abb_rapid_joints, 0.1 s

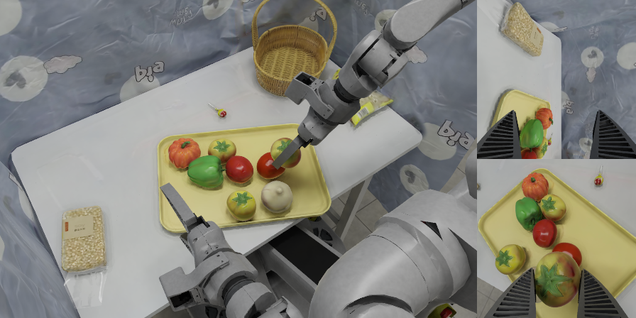R joints 42 -52 -143 -141 144 -11 -41, 393 -60 121, 28 28 -92, 36 -92 -17, 73. L joints 154 -17 -12 -163 -97 22 25, 361 248 185, 93 -3 -38, 38 0 93, 119. Camera -46 379 906, 50 -34 -80, -56 -83 0
T_ROB_R: MoveAbsJ [41.6,-51.8,-142.6,-140.9,144.4,-11.1,-40.7], vmax, fine, tool0;
T_ROB_R: g_MoveTo 72.6;
T_ROB_L: MoveAbsJ [153.6,-17.3,-12.2,-162.7,-96.7,21.6,25.0], vmax, fine, tool0;
T_ROB_L: g_MoveTo 119.1;

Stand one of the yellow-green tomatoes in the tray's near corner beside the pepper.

T_ROB_R: MoveAbsJ [39.7,-44.9,-137.6,-136.4,147.5,-13.4,-38.7], vmax, fine, tool0;
T_ROB_R: g_MoveTo 67.7;
T_ROB_L: g_MoveTo 119.0;
